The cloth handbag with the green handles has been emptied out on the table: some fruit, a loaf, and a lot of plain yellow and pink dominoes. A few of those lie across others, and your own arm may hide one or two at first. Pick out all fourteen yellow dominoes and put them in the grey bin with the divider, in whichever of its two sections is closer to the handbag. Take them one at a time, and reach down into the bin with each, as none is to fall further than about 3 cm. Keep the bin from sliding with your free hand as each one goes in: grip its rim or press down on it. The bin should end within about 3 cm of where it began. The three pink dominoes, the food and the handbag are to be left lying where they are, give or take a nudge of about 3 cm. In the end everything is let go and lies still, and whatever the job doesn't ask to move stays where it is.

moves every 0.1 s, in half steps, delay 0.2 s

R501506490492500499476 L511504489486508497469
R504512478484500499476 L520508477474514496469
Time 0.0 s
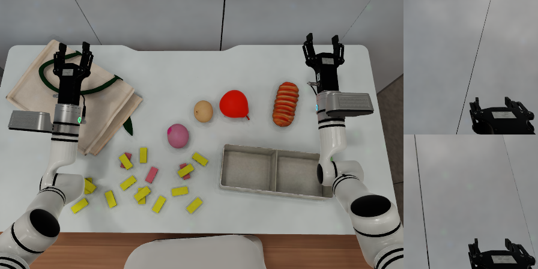C573 R572656362498489599598518504064e570622250 L423649354509476597595473485063e427627244

R519506467478500502484e632430504 L527516458462514495480e542556353
R531504462474502500500 L530514450458514495495e499534365
R527508462472502500500 L520514447460514497500e461512391
R521510460472500500500 L506522450464512501500
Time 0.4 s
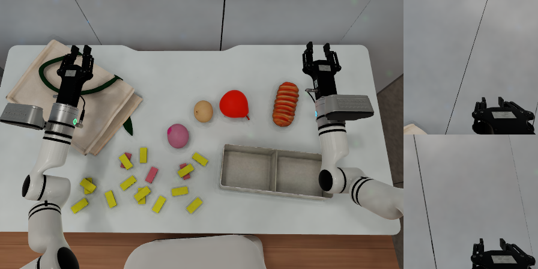C573 R571659357497501600598517502041e586614251 L429650352520492598592466478033e432634229

R519510459472500500500 L501524458465512505500
R517510457472502500500 L513518459467516507500
R515510457472502500500 L513516457467516507500e372442476
R513510457472500500500 L516514455469518508500e370430492
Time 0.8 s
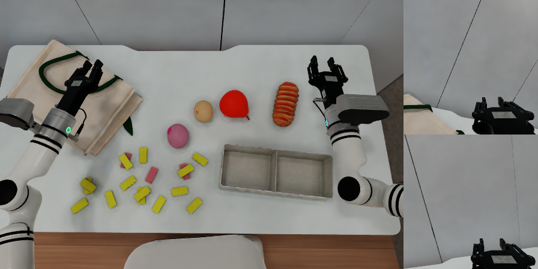C573 R573662349497522598599517499040e600602250 L435653343532517593587456478032e419632214

R513506457472500498500 L516514455469518512500
R512506455472500498500 L520514455469518510500
R510506455472500500500 L532512452471520512500
R512506455472500498500 L536516451467520509500
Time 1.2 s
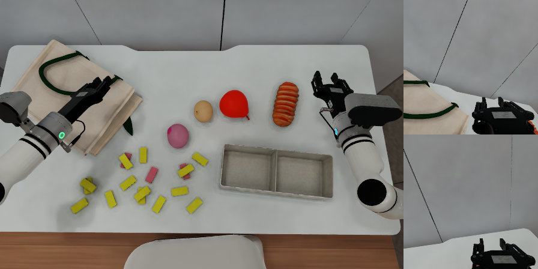C573 R575665339498542591599515495040e607590249 L441657333542539582585451479032e398621212

R510504455472498498500 L540516449469520512500
R510502455472498500500 L538514449471518510500e485478537
R510502455472500498500 L540518447473518512500e493484536
R510502455474500498500 L542516449473514510500
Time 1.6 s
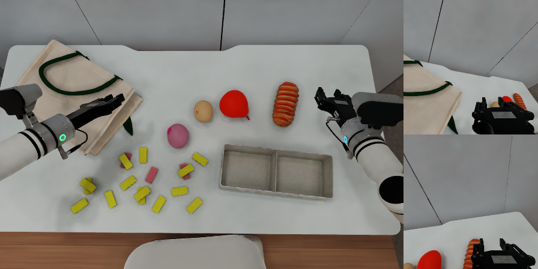C573 R576668329497560580599514493040e610577250 L449661322550558564584450480032e390612219

R506502454474500500500 L544516449477514512500
R508504452472500498500 L542516447479514514500
R505504456474498498500 L540516449479512514500
R501504456476498500500 L542516451481510515500
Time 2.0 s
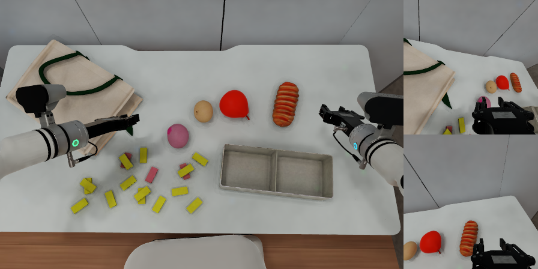C573 R578670318498575566599511490040e609565251 L458665311550573547586452482032e389609227

R504506454476500500500 L542516451483510515500
R501506456476500500500 L544516449483508515500
R501506458476500500500 L546516449485506515500
R499506460476498500500 L548516452487508515500e544518550
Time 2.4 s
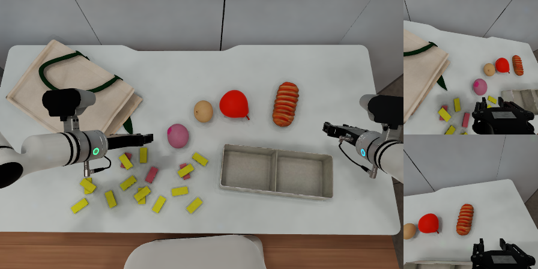C573 R580673307499586550599508489040e605555253 L465669300544584532590459485032e391608236

R501506462476498500500 L548516452487506515500e552520552
R497506464478498500500 L550518448487504515500
R493508465480498500500 L548518448489504517500
R493512463478498500500 L548518450488502519500
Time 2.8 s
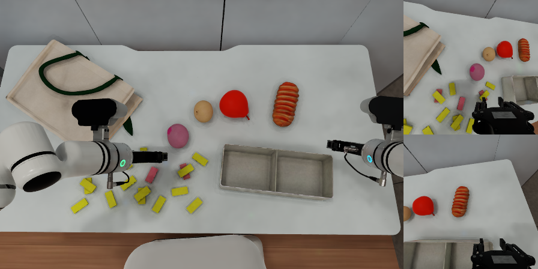C573 R582675296500595533599505488040e598547256 L473673289535592521594467487032e400610247

R495510467480498500500 L550516450489502517500
R490508475484496501500 L550518450489500517500
R492510475486496501500 L546518451488498519500
R494510477486498501500 L544516455491498517500
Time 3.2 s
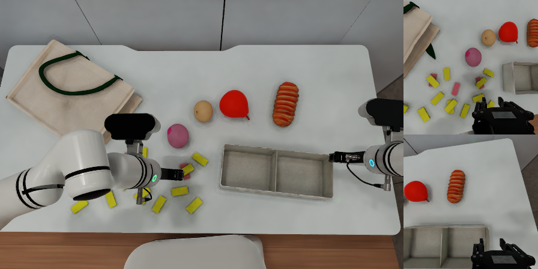C573 R583678287500599516599502488040e587544263 L482679277520597511598481492032e416612257

R495506488492500501500 L528508472495502510500
R493504491494498500500 L522508476495500508500
R499506486492500499500 L518510475493496509500
R497504492 L520506479495500508500
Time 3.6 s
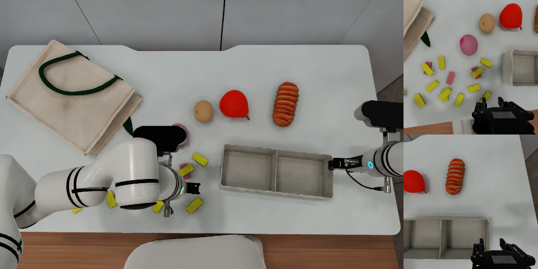C573 R583680284500600510599501488040e581544266 L488681271511599506599489494032e428614261

R497504492496498500500 L515506483498500506500
R499504490494500500500 L513508483496498506500
R501504492 L513506485496498506500
R498502496496498502500 L511504487498498506500e521482516
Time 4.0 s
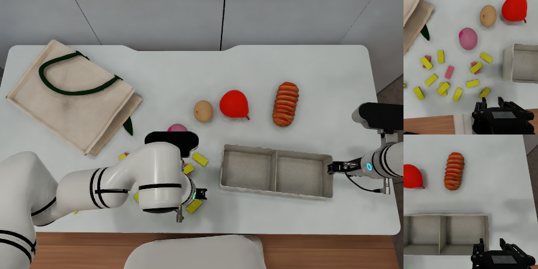C573 R583681280500600504599500488040e578544268 L491683267505600503600495496032e436613263

R499502492 L511504487498498504500e519478518
R500504494496498500500 L508502495500500504500
R499504492 L506504494498498504500
R499504492496500500500 L509504487498498506500
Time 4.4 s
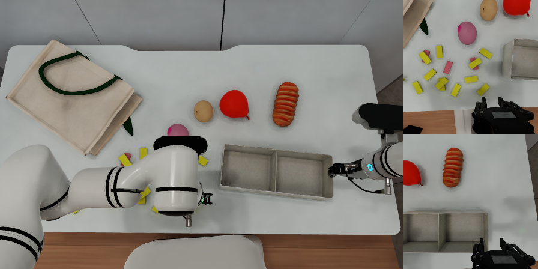C573 R583681279500600502599501488040e576545269 L493684265503600501600497498032e439612264

R498502494 L507502491e513488509
L504500494e503488508
hold
hold
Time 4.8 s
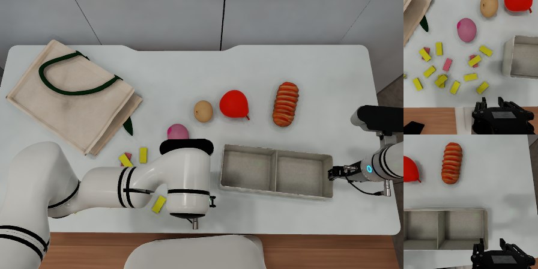C573 R583682278500600500599500488040e575546270 L494684263500600500600500499032e443610265

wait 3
R502514506 L498516500500516500500
R503528512 L496534502500530500500
R503540510498498500500 L494544504500534500500
R503544508 L494548504500536500500
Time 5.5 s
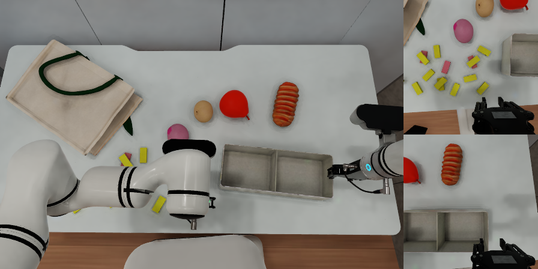C573 R583684280500600501599500488040e575549271 L494687263500600500599500487032e442610266

R500540502 L494546502498538500500e490494505
R500536496 L494540502500536500500e491490507
R502530494 L496532506500536500500
R502526494 L498528504500538500500
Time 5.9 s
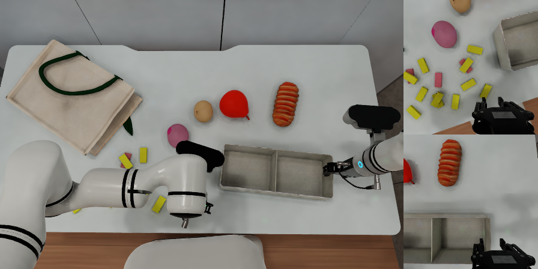C573 R583691282500600500599500489040e575555273 L493696263500600500593500463032e440610265

R500516496 L498516502500522500500
R500514498 L500514500500522500500
R500514500 L500518502500530500500
R498512496 L500514500500520500500
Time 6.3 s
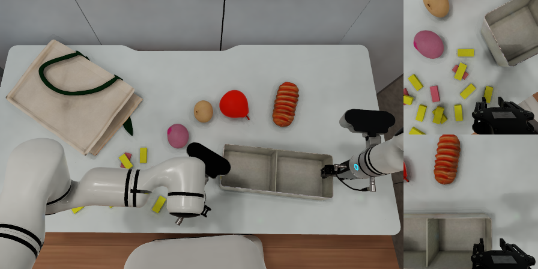C573 R584695281500600500599500489040e576559274 L492701263500600500582500443032e440609266

R500510496 L500510500500514498500
R500510498 L500512500500516500500e502490506
R500508500 L498514502500514500500e505488508
R498506498 L500512502500508500500
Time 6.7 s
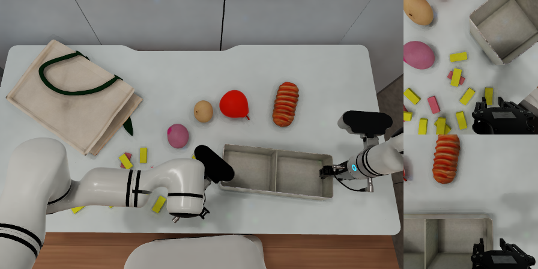C573 R584697281500600500599500489040e577561274 L492703263500600500572500431032e440609266

L500512502
L500508500
L502504498
hold
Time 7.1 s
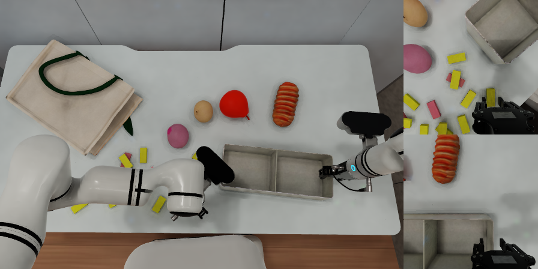C573 R584698281500600500599500489040e577562274 L492706264500600500569500428032e441608267

hold
R500500500500500500460 L502508498
R500500500500500500460 L502514498
R500500500500500500472 L502516496
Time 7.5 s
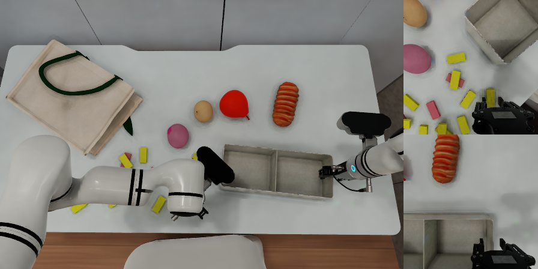C573 R584698281500600500599500489034e577562274 L492706264500600500569500427032e441608267

R500500500500500500492 L502516498
L500516498
L500516500
L500510498
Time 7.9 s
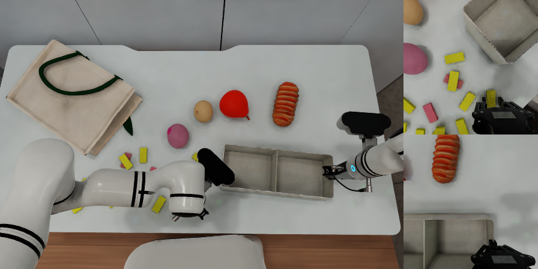C573 R584698281500600500599500489002e577562274 L492709263500600500569500427032e442609266

hold
hold
hold
L502500500500500500468
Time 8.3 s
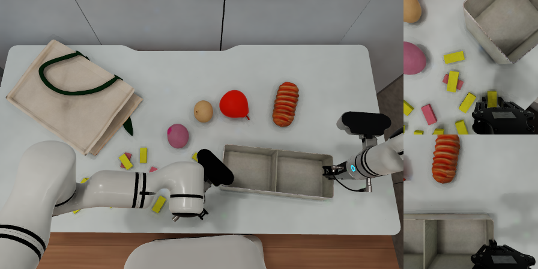C573 R584698281500600500599500489002e577562274 L492711263500600500569500427032e442610265

L502500500500500500468
L500500500500500500481
L500500500500500500482
L500500500500500500482
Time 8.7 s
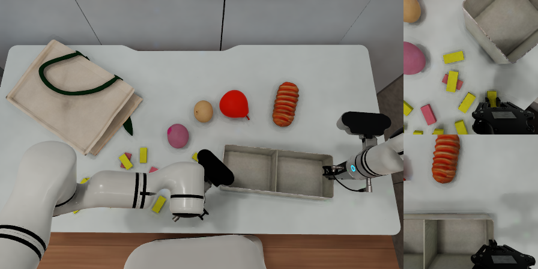C573 R584698281500600500599500489002e577562274 L492711263500600500569500427019e442610266

L500500500500500500482
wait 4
L502482502500498498490
L504464502
L511440513502490494490
L519426520503482490490
L534420533501480490490
L545420540501482490490
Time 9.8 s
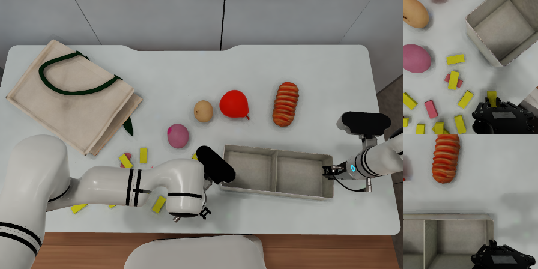C573 R584698281500600500599500489002e577562274 L495700264505600500574497433019e441606268

L553440542501482488490
L549464540501480490490
L549484540501478490490
L555494536501482488490
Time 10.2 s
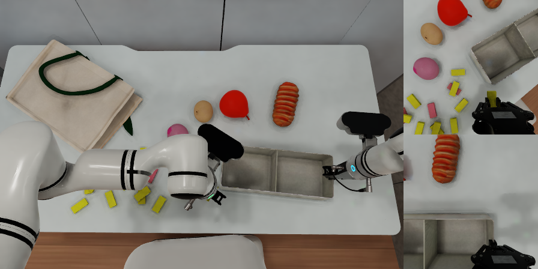C573 R584698281500600500599500489002e577562274 L504688272512599501581491442019e441602270

L555506536501482488490
L555512538501480488490
L555518536501480488490
L555520534501480488490
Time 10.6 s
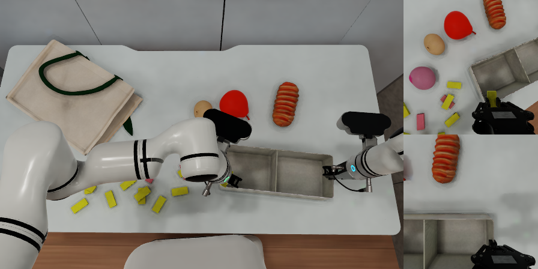C573 R584698281500600500599500489002e577562274 L514688280519598504588485454019e446602270

L554528530499480488490
L552532528499480488490
L544536524501482488490e525506490
L539534517501482488490e519504491
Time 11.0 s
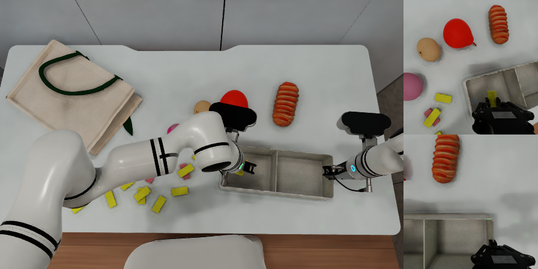C573 R584698281500600500599500489002e577562274 L525693288526596508592478468019e452605268

L521520510501488492490
L518520505501488492490
L515526507501486490490
L510522503498490494490
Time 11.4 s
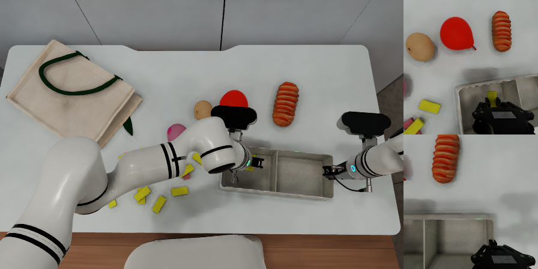C573 R584698281500600500599500489002e577562274 L531699291532594512593471478019e455606266

L506518500498492496490e508494501
L510516501500494496490e510492503
L508510507500496498490
L506510504
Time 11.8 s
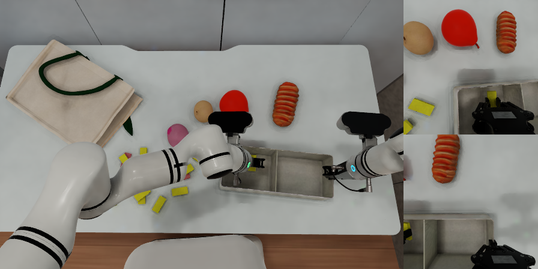C573 R584698281500600500599500489002e577562274 L534703292536592515593466485019e456608264

L508512499
L508510499
L508510499
L508510501e514490501
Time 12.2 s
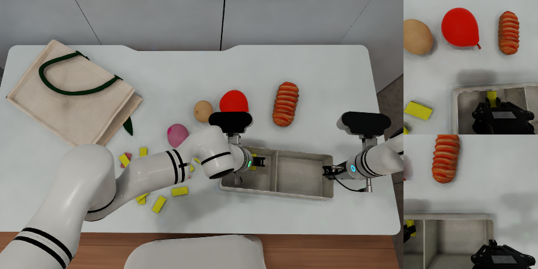C573 R584698281500600500599500489002e577562274 L534706293535592515593467486019e458608263

L506506498e508490505
L504498502
hold
hold
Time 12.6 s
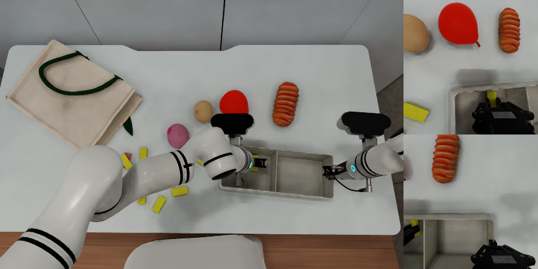C573 R584698281500600500599500489002e577562274 L535707292536592515593466486019e460607263

hold
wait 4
L500500500500500498514
L500500500500500498514
L498500500500500500512
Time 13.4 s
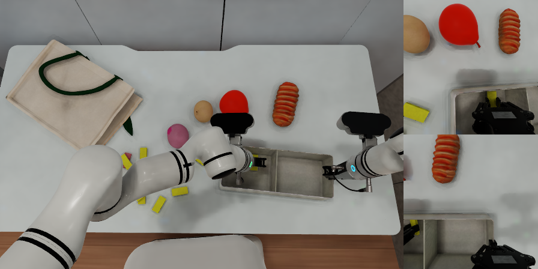C573 R584698281500600500599500489002e577562274 L535707293536592515593466486020e460607263

L498498500
L492484497500498502500
L486470497500496502500e482470527
L466452497498486504500e467454538
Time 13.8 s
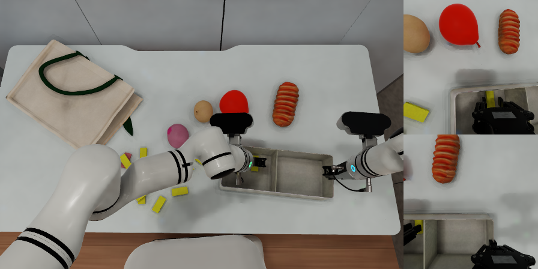C573 R584698281500600500599500489002e577562274 L535706292536592515593466488032e458606265

L452436500494476506500
L433430505493474508500
L425426504493472508500
L423442508493472508500
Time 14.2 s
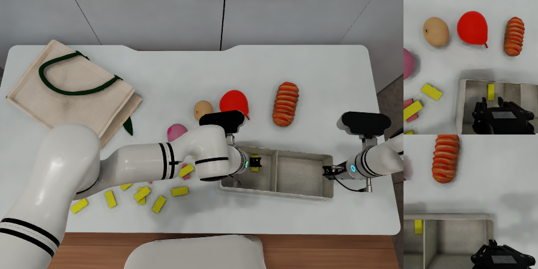C573 R584698281500600500599500489002e577562274 L528697290531594515595468501032e453599270

L427458510493470508500
L454480504496480506500
L459500507494482506500
L449512506492474505500
